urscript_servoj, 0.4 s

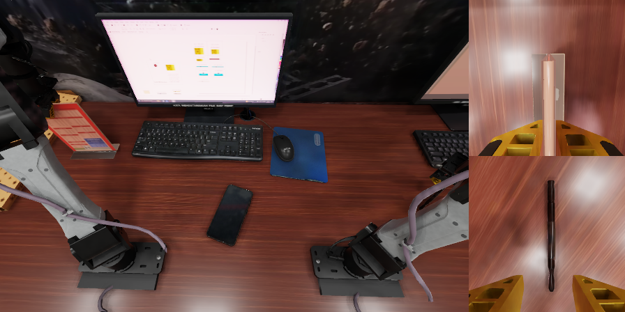R joints -57 89 57 -43 1 -1, 174 -547 79, 13 -22 -97, -82 -57 2, 35. L joints 33 118 117 -82 -10 -57, 334 531 179, 1 21 -98, 100 1 1, 4. Camera -99 -3 580, 59 3 -81, 2 -100 -2
servoj([-0.9905, 1.5568, 1.0028, -0.7564, 0.0167, -0.0239]) # right
rq_move(159) # right
servoj([0.5799, 2.0577, 2.0401, -1.4370, -0.1684, -0.9917]) # left
rq_move(243) # left

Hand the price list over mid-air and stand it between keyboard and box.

servoj([-0.9950, 1.5723, 1.0017, -0.7563, 0.0088, -0.0142]) # right
rq_move(157) # right
servoj([0.5805, 2.0666, 2.0211, -1.4258, -0.1825, -0.9971]) # left
rq_move(255) # left
